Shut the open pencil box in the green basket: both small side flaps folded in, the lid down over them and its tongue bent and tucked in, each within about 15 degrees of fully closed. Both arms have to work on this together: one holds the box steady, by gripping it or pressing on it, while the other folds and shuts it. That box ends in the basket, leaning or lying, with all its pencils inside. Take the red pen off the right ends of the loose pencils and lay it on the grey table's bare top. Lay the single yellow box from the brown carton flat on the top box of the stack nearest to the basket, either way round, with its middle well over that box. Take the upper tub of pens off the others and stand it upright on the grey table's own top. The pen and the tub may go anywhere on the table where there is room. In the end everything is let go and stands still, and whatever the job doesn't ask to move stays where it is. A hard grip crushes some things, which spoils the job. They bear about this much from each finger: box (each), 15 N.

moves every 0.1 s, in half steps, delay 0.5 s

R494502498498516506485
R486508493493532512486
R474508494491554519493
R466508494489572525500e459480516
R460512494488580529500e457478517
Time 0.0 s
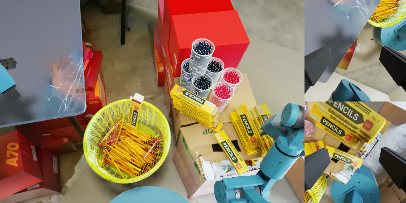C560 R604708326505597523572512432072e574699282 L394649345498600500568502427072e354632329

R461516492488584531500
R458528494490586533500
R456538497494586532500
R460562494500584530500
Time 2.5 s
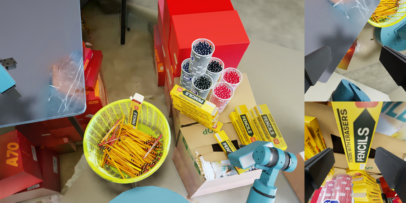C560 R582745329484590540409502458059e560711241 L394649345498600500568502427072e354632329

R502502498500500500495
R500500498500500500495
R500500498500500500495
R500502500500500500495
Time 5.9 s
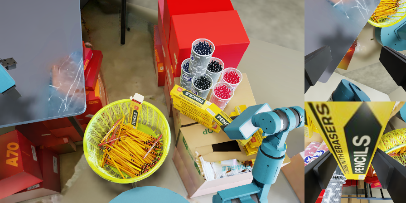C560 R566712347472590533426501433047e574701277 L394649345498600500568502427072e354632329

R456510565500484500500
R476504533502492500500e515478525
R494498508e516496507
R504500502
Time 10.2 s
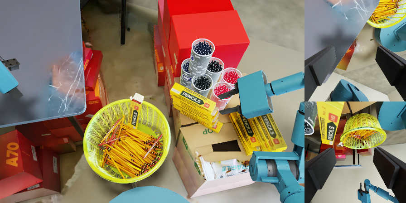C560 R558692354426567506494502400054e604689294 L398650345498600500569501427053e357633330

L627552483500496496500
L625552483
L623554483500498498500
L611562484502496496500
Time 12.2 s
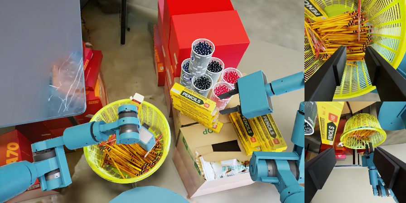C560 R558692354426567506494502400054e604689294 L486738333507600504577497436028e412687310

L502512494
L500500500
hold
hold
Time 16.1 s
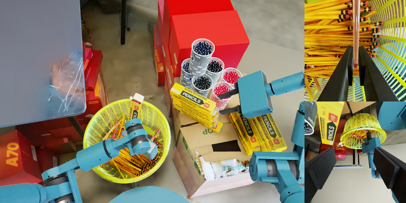C560 R558692354426567506494502400054e604689294 L487755333507600503580497440007e420698293

L478368527500482502494
L479368523500482500494
L471382524498482500494e501424560
L462396528498480500494e482424565
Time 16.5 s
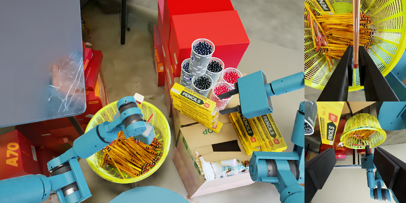C560 R558692354426567506494502400054e604689294 L483727337505600502587497451007e425691300

L440414536500480502494
L432428534498478502494
L416450537496476502494e438460544
L406466542498474502494e412464545
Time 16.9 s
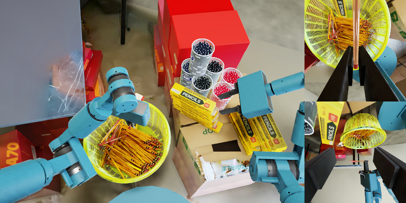C560 R558692354426567506494502400054e604689294 L478700341504600501593497464007e429677312

L385482547498472504494
L379494547496472502494
L376504545496472502494e383486521
L378508545496474502494e373480517
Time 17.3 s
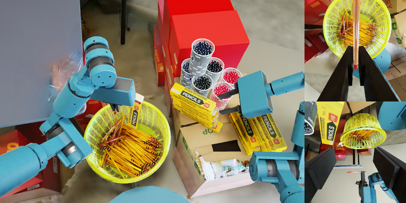C560 R558692354426567506494502400054e604689294 L465683348502600499598498479007e424666322

L388516543498482504494
L404526538500488502494
L426534528500494502494e417498491
L439536522e425496490
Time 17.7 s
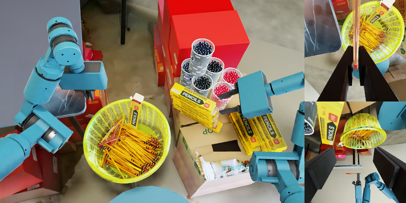C560 R558692354426567506494502400054e604689294 L442680358501600497600499500007e405662328

L465520512
L490504503
hold
hold
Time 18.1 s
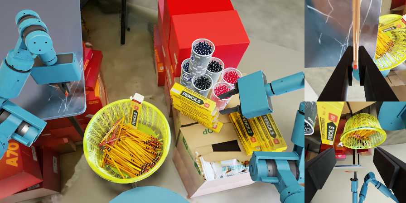C560 R558692354426567506494502400054e604689294 L421684366500600497599500511007e384660329

L502520502
L504540502498500498494
L502536498
L500524498
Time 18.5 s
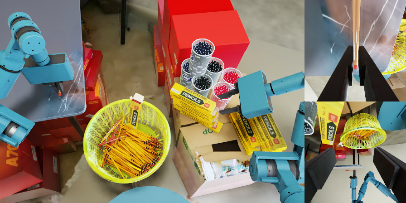C560 R558692354426567506494502400054e604689294 L414688369499600496599501512007e376660328

L500512500500500500518
L500504500500500500518
L500500500500500500511
hold
hold
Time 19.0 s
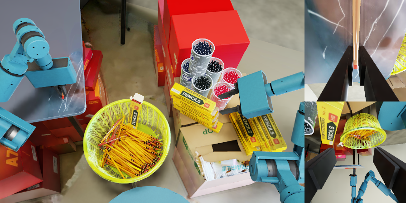C560 R558692354426567506494502400054e604689294 L415693369501600495599500512007e376663327

hold
hold
hold
hold
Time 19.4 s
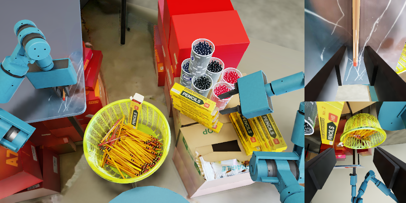C560 R558692354426567506494502400054e604689294 L415694369501600495599500512024e376663327

hold
L500472500
L500444500
L527440508510508495540
L553446515518514493540
L591468521529522488536
L620486527539532482520e524514499
L630496525539534482505e524524493
L628498525541534482500
L632500524541534482500
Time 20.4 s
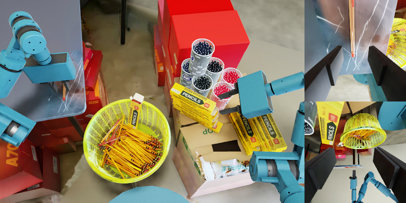C560 R558692354426567506494502400054e604689294 L418685369502600499600498509045e378659329

L632504524539532484500
L632506524537532484500
L630508523537532484500
L630512523535530484500
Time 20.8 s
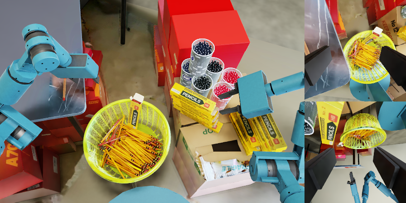C560 R558692354426567506494502400054e604689294 L444681376518595525598486484073e383662329

L630516523533528484500
L630518523533528484500e552554461
L628520523533528486500e558552457
L618530523527524486500
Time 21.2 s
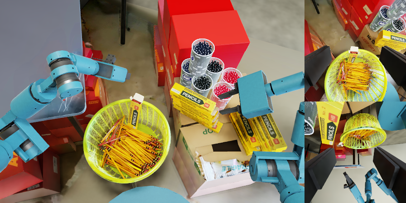C560 R558692354426567506494502400054e604689294 L472680382539580546588483455073e390670325

L606538524525520489500
L588550527520516491500
L576560530514514493500
L562568532512510495500e545506485
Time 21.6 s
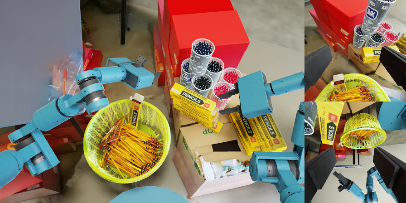C560 R558692354426567506494502400054e604689294 L501683387559560554573489433073e398679319

L556574533510508495500e549502487
L546566527506506496500
L537554524504504498500
L521528513
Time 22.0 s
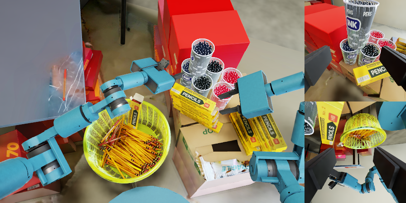C560 R558692354426567506494502400054e604689294 L522691393571544554562496422073e407684313

L506508504
hold
hold
hold
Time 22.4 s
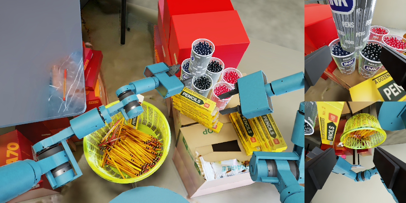C560 R558692354426567506494502400054e604689294 L533706399576539552557500418073e415684312

hold
L517500517500498500500
L532502532500494500500
L536498530
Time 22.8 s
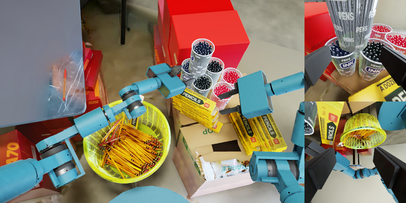C560 R558692354426567506494502400054e604689294 L535708400576539552557500418073e419682312

L535498522
L519496513
L506496504
hold
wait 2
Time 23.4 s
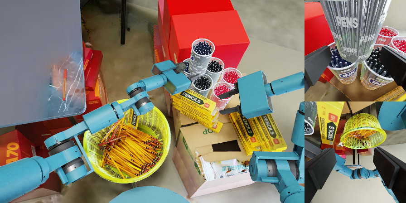C560 R558692354426567506494502400054e604689294 L541709405575538554559500419073e426678313

L504500504
L508500508
L510498507
L510498507
L511500509
L511500509
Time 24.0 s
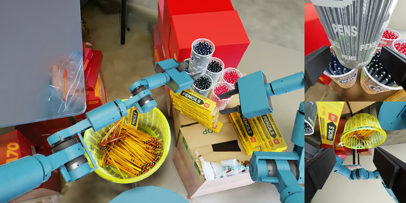C560 R558692354426567506494502400054e604689294 L542708407575538554559500419073e429675314

L506500504500500500460
L502498500500500500460
L500498500500500500460
L500500500500500500460
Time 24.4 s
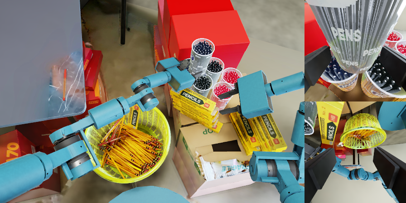C560 R558692354426567506494502400054e604689294 L544708408575538554559500419073e432672315

L500500500500500500460
hold
hold
hold
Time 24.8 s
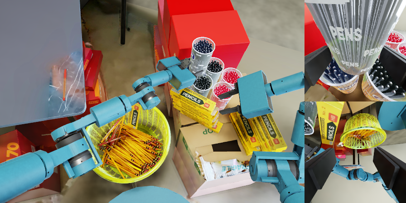C560 R558692354426567506494502400054e604689294 L545708410575538554559500419072e433670316

hold
L490480497
L478458493
L444450499502494500490
L416448507502490500490
L400450510500488498490
L394452510500488500490
L393450512500488500490e412514511
L393450512500488500490e414506511
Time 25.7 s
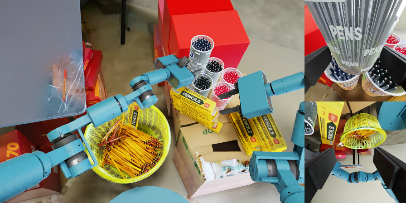C560 R558692354426567506494502400054e604689294 L541703408574539555559501420072e428673316

L391452514502488502490
L391454514502486500490
L389460514500486498490
L389466514500486500490
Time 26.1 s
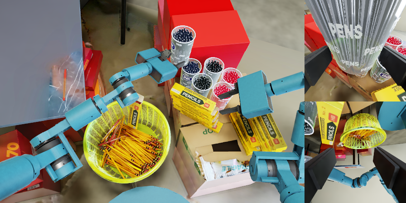C560 R558692354426567506494502400054e604689294 L521692410569539561566500425072e412681315

L387474519500484500490
L387478519500482500490
L385482519500482500490
L383488519500482500490
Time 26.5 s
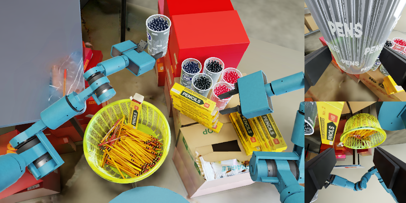C560 R558692354426567506494502400054e604689294 L498682413563539568573501432072e396682316

L381496521500482500490
L381500523500480500490
L381500523500480500490
L381502521500480500490
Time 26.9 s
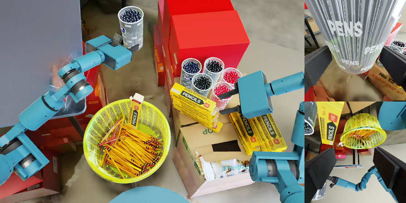C560 R558692354426567506494502400054e604689294 L474677417554539574581500441072e383683314

L379502521500480502490
L381502521500480502490
L387504521500482500490
L393506520500484500490
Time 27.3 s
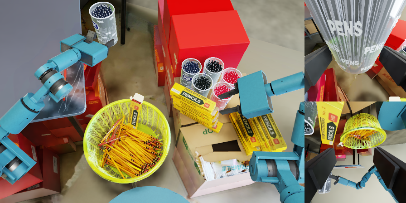C560 R558692354426567506494502400054e604689294 L449677422543539581588500453072e371684311

L409514515500490500490
L422520511500494500490e467502476
L432526508e471504476
L442528507
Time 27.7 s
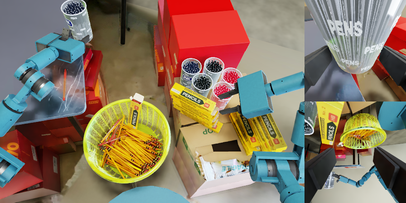C560 R558692354426567506494502400054e604689294 L424677426531540586594501466072e361684306

L468528504
L488526501
L498522500
L500518500
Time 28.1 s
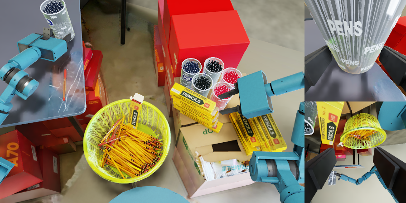C560 R558692354426567506494502400054e604689294 L406680430525539589596500473072e354683302

L500516500
L500516500
L500508500
hold
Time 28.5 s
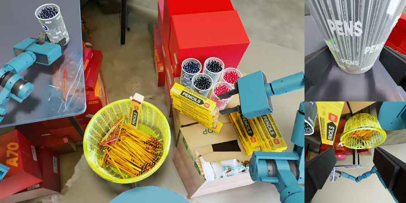C560 R558692354426567506494502400054e604689294 L400686430525540588596500473072e351684299

hold
hold
L500500500502500500514
hold
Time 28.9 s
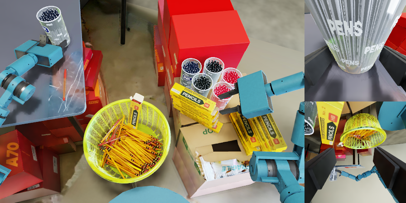C560 R558692354426567506494502400054e604689294 L400688430525539589596500473072e352686298

hold
hold
hold
hold
hold
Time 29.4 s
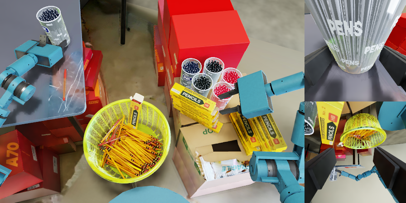C560 R558692354426567506494502400054e604689294 L400688431525539589596500473074e352686298

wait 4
L495488478
L487476457
L487474447
L493472444
L537482448498504500489
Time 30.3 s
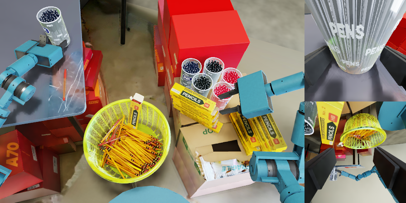C560 R558692354426567506494502400054e604689294 L400688431525539589596500473074e351686297

L579492453496506500489
L614496455496508500494
L628496455498508500500
L636496454498510498500
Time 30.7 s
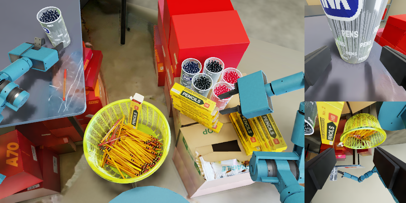C560 R558692354426567506494502400054e604689294 L399683422525538589596501473074e349687293

L636496454496510498500
L636494454496508500500
L636494454496510500500
L635496452496510498500
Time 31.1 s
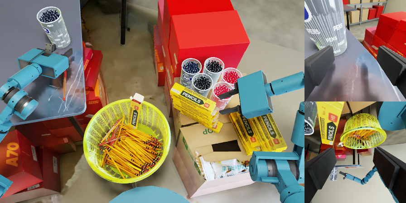C560 R558692354426567506494502400054e604689294 L415682412527541587595501469064e356691293

L635496452498508498500
L627502453498508500500
L617510453496510500500e576504500
L596526454496510500500e557510485
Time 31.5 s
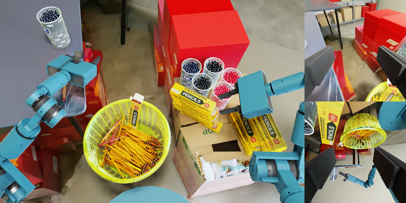C560 R558692354426567506494502400054e604689294 L443681402533543584593500463063e375697297

L578540455496508500500
L553564455496506500500
L535576456496506500500
L505600456496506500500
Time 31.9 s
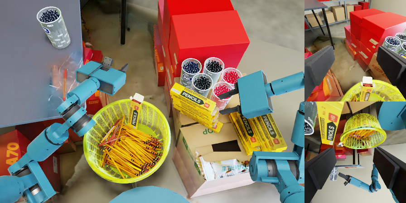C560 R558692354426567506494502400054e604689294 L470680392538544581591499458063e394699298

L485616457498506500500
L471630458496506502500e452542405
L465634458496504502500e454536404
L458626470496502500500
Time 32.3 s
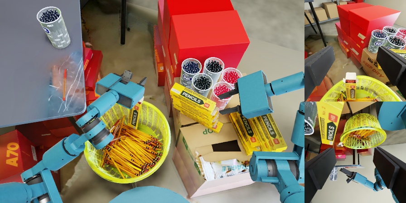C560 R558692354426567506494502400054e604689294 L485690382543546578588498453063e401703291

L455616483496504502500
L456598505496504502500
L461586518
L486558533
